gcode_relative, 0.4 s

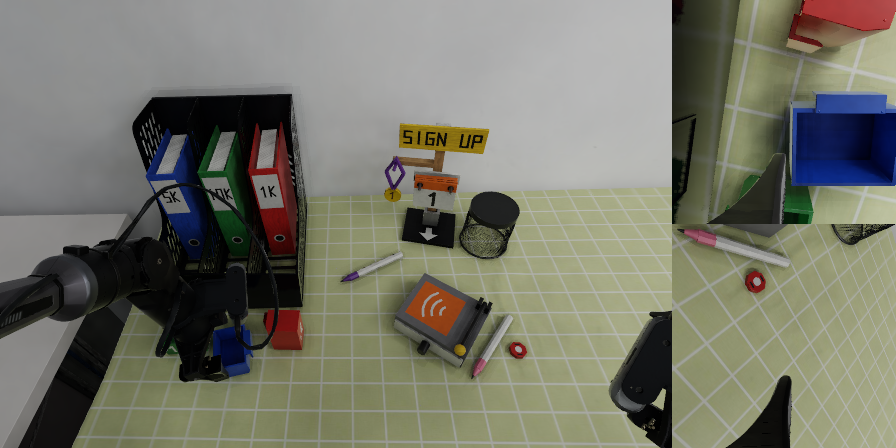R 198 -301 165, 66 -5 -75, 63 -50 59, 83. L 267 226 51, 2 -16 -99, -98 -22 2, 83. Camera 23 24 591, 67 4 -74, 0 -100 -5

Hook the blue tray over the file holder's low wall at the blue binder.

T1 G91 G1 X0.0 Y0.0 Z0.0 A0.0 B0.0 C0.0 S82.2
T2 G91 G1 X-0.1 Y-3.4 Z-16.3 A-0.5 B0.1 C-0.2 S82.1
